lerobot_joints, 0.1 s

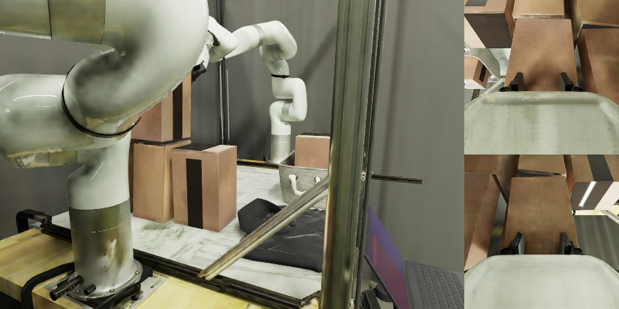R joints -13 7 -80 20 34 -29, 135 119 377, -2 67 -75, -100 -3 0, 51. L joints 59 -71 -28 -36 75 58, 132 285 377, 2 -66 -75, 100 3 0, 51. Camera -413 853 330, 44 -88 -19, -90 -44 0
{"right_j1.pos": -13.3, "right_j2.pos": 7.3, "right_j3.pos": -80.1, "right_j4.pos": 19.5, "right_j5.pos": 33.6, "right_j6.pos": -29.4, "right_grip.pos": 57, "left_j1.pos": 58.6, "left_j2.pos": -71.4, "left_j3.pos": -27.5, "left_j4.pos": -35.6, "left_j5.pos": 75.0, "left_j6.pos": 58.2, "left_grip.pos": 57}

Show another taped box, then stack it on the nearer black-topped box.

{"right_j1.pos": -13.5, "right_j2.pos": 7.7, "right_j3.pos": -80.5, "right_j4.pos": 20.3, "right_j5.pos": 33.9, "right_j6.pos": -30.5, "right_grip.pos": 56, "left_j1.pos": 59.0, "left_j2.pos": -71.5, "left_j3.pos": -27.0, "left_j4.pos": -36.0, "left_j5.pos": 75.0, "left_j6.pos": 58.6, "left_grip.pos": 56}
